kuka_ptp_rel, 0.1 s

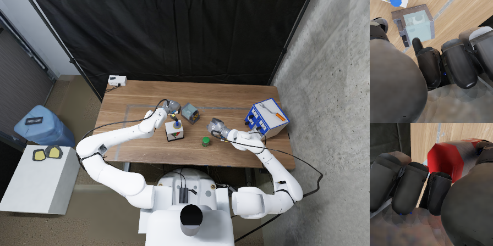R joints -53 -61 -1 -141 -55 39 46, 466 -154 230, 56 -34 -76, -62 -77 -11, 46, tips -62 -138 229, -59 -196 229, -27 -140 130, -8 -146 122, 9 -152 116. L joints -25 67 90 -137 9 41 -28, 531 98 251, -1 0 -100, 100 -8 -1, 42, tips -63 146 219, -63 199 219, -28 152 127, -8 157 118, 9 162 111. Camera -86 39 1314, 47 1 -88, 3 -100 1

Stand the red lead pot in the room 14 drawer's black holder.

R: PTP_REL {A1 -2.12, A2 -0.56, A3 2.94, A4 1.32, A5 -0.26, A6 0.71, A7 -1.77}
R: GRIP(0.0)
L: GRIP(43.8)
